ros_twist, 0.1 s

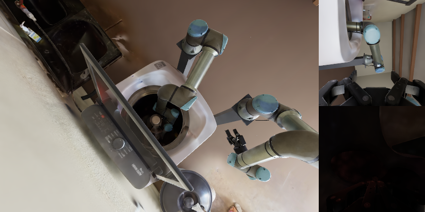R 370 -100 45, -37 -52 -77, 79 -61 3, 0. L 213 319 666, -21 -98 5, -11 7 99, 88. Camera 607 87 1806, -11 -14 -98, -79 61 0

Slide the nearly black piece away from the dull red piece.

right_twist: {linear: {x: 0.006, y: -0.017, z: -0.015}, angular: {x: 0.00, y: 0.01, z: 0.10}}
right_gripper: {position: 0.000}
left_twist: {linear: {x: 0.000, y: 0.000, z: 0.000}, angular: {x: 0.00, y: 0.00, z: 0.00}}
left_gripper: {position: 0.088}
